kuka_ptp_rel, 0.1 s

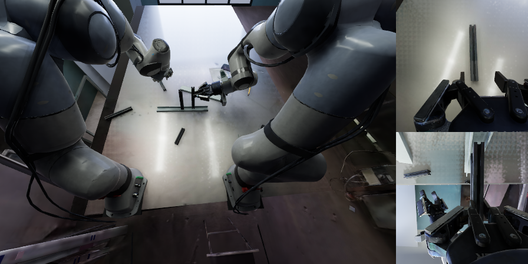R joints -14 18 15 -136 79 112 -151, 463 -62 142, 1 94 -35, -100 1 -1, 20. L joints -28 24 15 -120 43 162 101, 650 157 102, 45 21 -87, 42 -91 0, 60. Camera -108 -42 704, 49 -5 -87, -4 -100 3

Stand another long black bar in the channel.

R: PTP_REL {A1 0.06, A2 0.71, A3 -0.02, A4 0.39, A5 0.01, A6 0.18, A7 -0.33}
R: GRIP(0.0)
L: PTP_REL {A1 0.41, A2 2.08, A3 0.16, A4 1.28, A5 0.16, A6 0.99, A7 -0.24}
L: GRIP(59.8)
